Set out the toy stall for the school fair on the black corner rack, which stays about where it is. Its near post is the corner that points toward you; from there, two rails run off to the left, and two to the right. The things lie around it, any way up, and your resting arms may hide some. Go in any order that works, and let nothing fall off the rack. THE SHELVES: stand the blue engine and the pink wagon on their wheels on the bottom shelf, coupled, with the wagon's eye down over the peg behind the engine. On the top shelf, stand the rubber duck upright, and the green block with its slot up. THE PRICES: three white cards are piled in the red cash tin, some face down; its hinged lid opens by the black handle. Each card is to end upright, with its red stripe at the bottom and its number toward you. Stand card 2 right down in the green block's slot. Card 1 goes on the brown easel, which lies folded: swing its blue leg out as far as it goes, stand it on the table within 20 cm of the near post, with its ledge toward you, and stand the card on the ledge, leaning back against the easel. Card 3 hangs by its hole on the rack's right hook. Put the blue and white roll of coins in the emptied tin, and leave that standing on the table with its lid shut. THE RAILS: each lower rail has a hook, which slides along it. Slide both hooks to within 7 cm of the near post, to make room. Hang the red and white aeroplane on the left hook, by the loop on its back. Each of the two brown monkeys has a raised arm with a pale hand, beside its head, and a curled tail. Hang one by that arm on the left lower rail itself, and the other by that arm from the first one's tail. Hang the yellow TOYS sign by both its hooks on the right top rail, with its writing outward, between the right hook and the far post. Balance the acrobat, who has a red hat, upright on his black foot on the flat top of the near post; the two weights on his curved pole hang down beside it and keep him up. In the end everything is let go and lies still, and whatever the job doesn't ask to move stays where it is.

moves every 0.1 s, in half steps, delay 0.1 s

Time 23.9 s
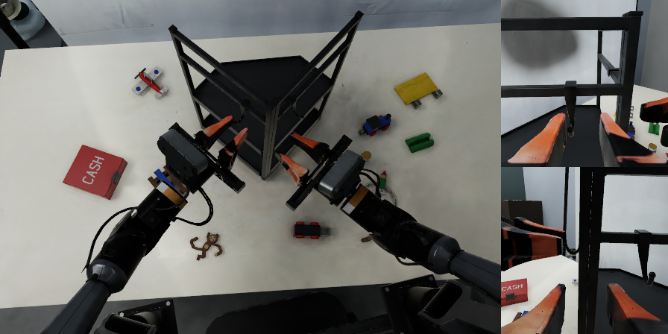C572 R518646310425503566566500575038 L498638316567501574574503433028

R518498490 L480510496496496499500
R518498490 L480510498496496499500
R513500494 L484508501496496499500
R508502498 L485508505496496499500
R504502501 L487508506496494499500
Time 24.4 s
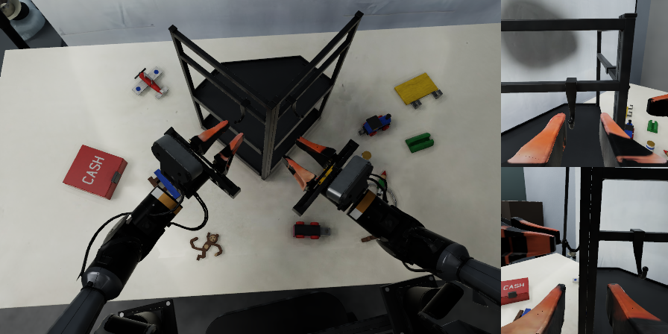C572 R520646308425503566566500575038 L497638314567501574574504433028

R504500501 L488510508496494499500
R504500501 L488510508496494499500
R504500501 L486510508496494499500
L490510507496496499500
L493508506
